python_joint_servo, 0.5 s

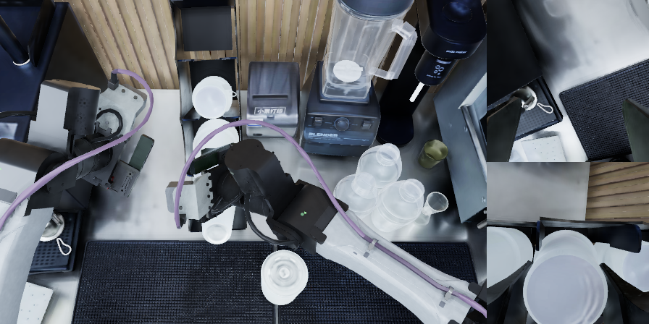R joints 53 97 89 -21 -7 -60, 317 91 281, 43 77 -47, 68 7 73, 56. L joints -15 84 109 -78 -5 15, 305 253 328, 60 -6 -80, -40 -89 -23, 87. Camera -3 4 948, 45 3 -89, 3 -100 -2
right.servo_j([0.920, 1.689, 1.558, -0.359, -0.129, -1.046])
right.gripper.move(0.056)
left.servo_j([-0.259, 1.471, 1.897, -1.357, -0.093, 0.266])
left.gripper.move(0.087)

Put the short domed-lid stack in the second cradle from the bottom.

right.servo_j([1.054, 1.564, 1.740, -0.650, -0.003, -0.974])
right.gripper.move(0.015)
left.servo_j([-0.252, 1.496, 1.933, -1.243, 0.021, 0.651])
